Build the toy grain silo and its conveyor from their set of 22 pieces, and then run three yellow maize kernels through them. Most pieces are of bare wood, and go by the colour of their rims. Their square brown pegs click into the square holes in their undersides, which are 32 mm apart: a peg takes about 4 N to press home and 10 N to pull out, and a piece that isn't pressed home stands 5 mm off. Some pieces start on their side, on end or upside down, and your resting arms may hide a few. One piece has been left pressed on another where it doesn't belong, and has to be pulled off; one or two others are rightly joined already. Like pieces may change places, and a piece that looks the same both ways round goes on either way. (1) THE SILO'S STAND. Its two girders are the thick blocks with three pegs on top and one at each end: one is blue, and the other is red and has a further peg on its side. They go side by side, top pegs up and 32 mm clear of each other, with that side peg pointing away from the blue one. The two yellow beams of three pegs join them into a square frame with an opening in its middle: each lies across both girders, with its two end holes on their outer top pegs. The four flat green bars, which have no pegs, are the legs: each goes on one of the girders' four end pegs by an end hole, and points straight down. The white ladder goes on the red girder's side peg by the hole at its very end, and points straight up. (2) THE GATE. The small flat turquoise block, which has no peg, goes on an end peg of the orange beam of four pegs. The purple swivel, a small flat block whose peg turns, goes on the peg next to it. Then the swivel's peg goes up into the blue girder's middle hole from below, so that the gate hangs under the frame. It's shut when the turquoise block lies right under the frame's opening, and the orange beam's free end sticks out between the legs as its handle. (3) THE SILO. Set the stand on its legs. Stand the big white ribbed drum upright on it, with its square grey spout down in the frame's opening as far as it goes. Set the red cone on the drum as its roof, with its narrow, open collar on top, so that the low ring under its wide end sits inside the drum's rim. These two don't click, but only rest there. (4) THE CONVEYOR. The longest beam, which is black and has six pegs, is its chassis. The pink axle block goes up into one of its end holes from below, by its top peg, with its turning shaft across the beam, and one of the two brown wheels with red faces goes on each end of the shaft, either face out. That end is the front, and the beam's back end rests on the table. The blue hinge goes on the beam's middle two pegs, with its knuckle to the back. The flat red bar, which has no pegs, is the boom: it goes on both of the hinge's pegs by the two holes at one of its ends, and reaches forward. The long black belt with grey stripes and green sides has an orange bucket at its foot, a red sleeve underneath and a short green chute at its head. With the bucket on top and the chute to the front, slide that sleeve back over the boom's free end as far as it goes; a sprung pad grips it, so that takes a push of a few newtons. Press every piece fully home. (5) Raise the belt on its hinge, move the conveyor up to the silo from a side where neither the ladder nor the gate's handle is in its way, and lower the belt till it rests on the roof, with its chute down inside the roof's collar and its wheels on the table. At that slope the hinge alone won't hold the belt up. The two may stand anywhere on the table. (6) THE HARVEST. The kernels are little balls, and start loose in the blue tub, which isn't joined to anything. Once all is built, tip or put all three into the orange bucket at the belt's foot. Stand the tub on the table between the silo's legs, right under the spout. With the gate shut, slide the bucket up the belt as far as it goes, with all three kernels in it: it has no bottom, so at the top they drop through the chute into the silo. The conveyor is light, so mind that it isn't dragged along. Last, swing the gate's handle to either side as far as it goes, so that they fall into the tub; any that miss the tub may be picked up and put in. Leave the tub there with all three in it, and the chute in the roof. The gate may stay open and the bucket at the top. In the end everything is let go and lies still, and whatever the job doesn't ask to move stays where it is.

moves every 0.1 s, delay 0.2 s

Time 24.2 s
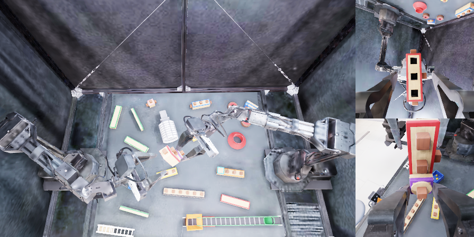C566 R497682296425541447449516585030 L482676288584534543450516585059

hold
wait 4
L511501503499500499500
L519501507498500497500
L518501507498499497500
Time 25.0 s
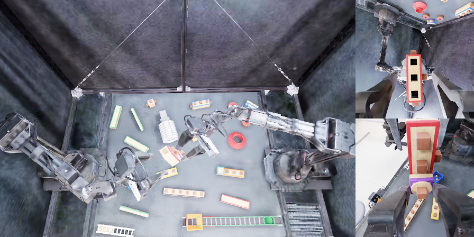C566 R497681297425540447449516585030 L483676288584534543450516585059

L516503507
L514503505
L513504506
L508502504
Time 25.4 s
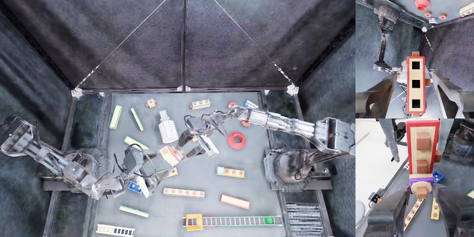C566 R497681297425540447449516585030 L489677290584533543450519585059

L506501503
L506502502
L507502503
L507502503
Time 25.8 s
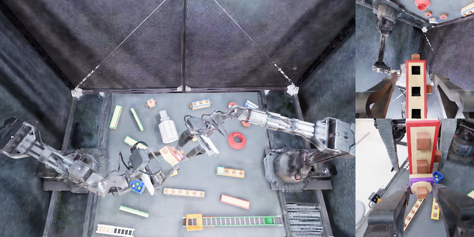C566 R497681297425540447449516585030 L492678292584533543450519585059

L505501502
L502501501
L499502501500500501500
L498501501
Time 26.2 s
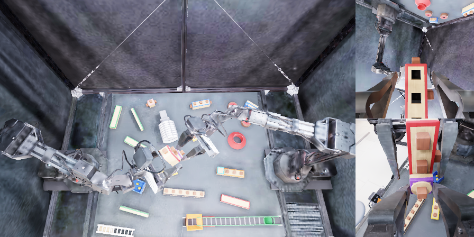C566 R497681297425540447449516585030 L494679293584533543450519585059

L498501500
hold
hold
hold
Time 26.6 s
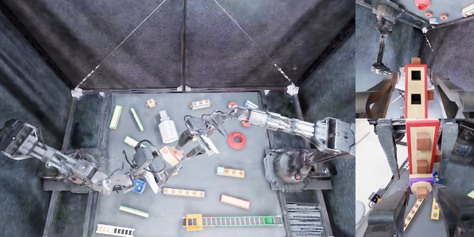C566 R497681297425540447449516585030 L494680293584533543450519584059

L499502500
hold
L499501500500501500460
L499500500500500500460
L499500501500500500460
L499500500500500500470
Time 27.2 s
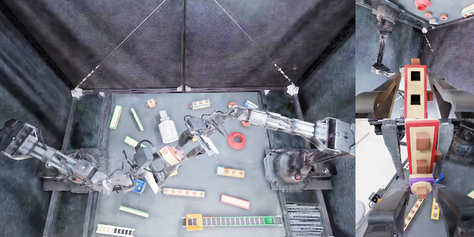C566 R497681296425540447449516585030 L494680293584533543450519584039

L499500499500501500470
L499500500500500500470
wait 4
R504499502
R507499504
R510498506
R512497507
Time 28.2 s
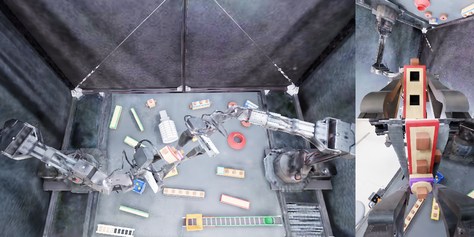C566 R497681297425540447449516585030 L494680293584533543450519584031

R515498509
R517497510 L498501498
R514497508
R512498505
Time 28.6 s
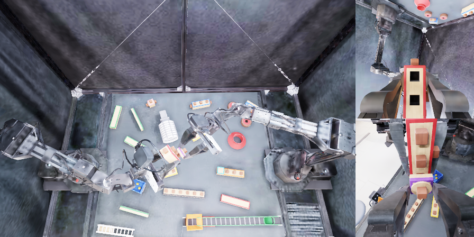C566 R500681299425540447450516585030 L494680293584533543450519584031

R511498504
R511499506
R510498505
R509498505
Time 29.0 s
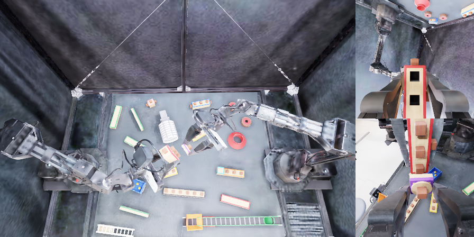C566 R504680301425540448450516585030 L494680293584533543450519584031

R507499503
R507499503
R507498504
R507498504
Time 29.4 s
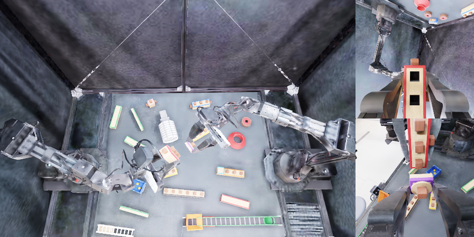C566 R506679303425540448450516585030 L494680293584533543450519584031

R505499501
R503500501
hold
hold
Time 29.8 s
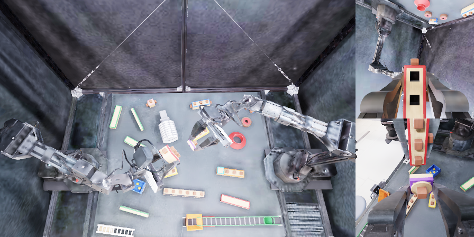C566 R508679304425540448450516585030 L494680293584533543450519584031

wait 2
R509513498502502493490
R516526497504505486490
R521535495505506482490
R522538492506505480490
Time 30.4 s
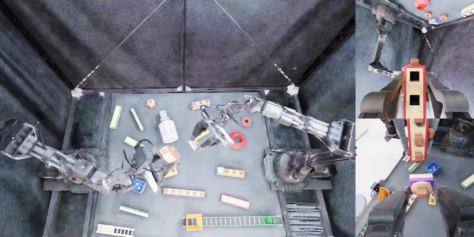C566 R509680304425542448450516585030 L494680293584533543450519584031

R523538493507505480490
R523539493507505480490
R523538494507506480490
R522538494507506480490
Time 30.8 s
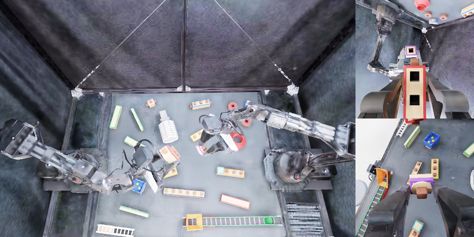C566 R519693303435564459463521591030 L494680293584533543450519584031

R522538494507505480490
R523538494507505480490
R524538495507505479490
R524539495508505479490
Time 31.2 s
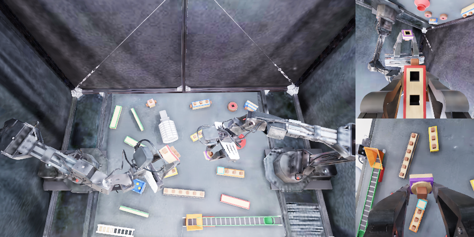C566 R527706302449580469476522595030 L494680293584533543450519584031

R524541495508505479490
R524541495507505479490
R523540495507505479490
R524540495507505478490
